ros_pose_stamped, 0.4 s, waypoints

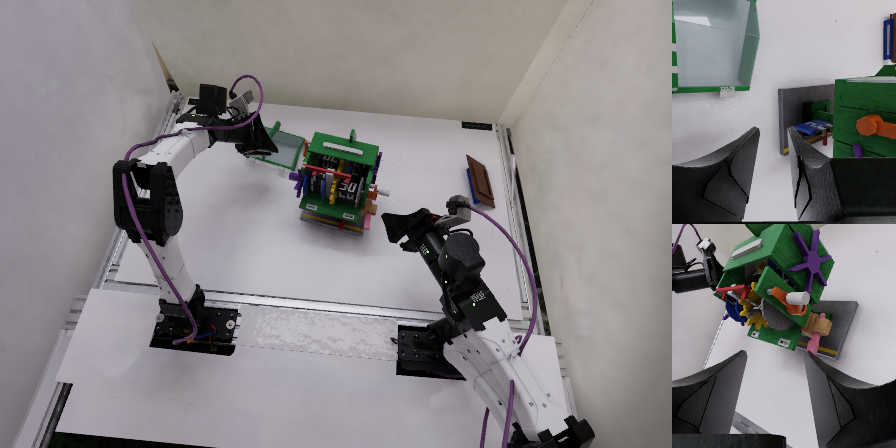R 230 -159 238, 88 45 -13, 27 -71 -65, 56. L 464 183 148, 50 -61 -61, -15 -76 63, 30. Camera -161 -50 922, 47 3 -88, 10 -99 2
right_pose: {position: {x: 0.2305, y: -0.1587, z: 0.2380}, orientation: {x: -0.745, y: 0.092, z: -0.547, w: 0.371}}
right_gripper: {position: 0.0560}
left_pose: {position: {x: 0.4642, y: 0.1834, z: 0.1482}, orientation: {x: 0.898, y: 0.019, z: 0.272, w: 0.346}}
left_gripper: {position: 0.0296}

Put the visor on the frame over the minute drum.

right_pose: {position: {x: 0.2154, y: -0.1846, z: 0.2430}, orientation: {x: -0.725, y: 0.162, z: -0.426, w: 0.515}}
right_gripper: {position: 0.0559}
left_pose: {position: {x: 0.5300, y: 0.2024, z: 0.1337}, orientation: {x: 0.928, y: -0.055, z: 0.328, w: 0.171}}
left_gripper: {position: 0.0300}
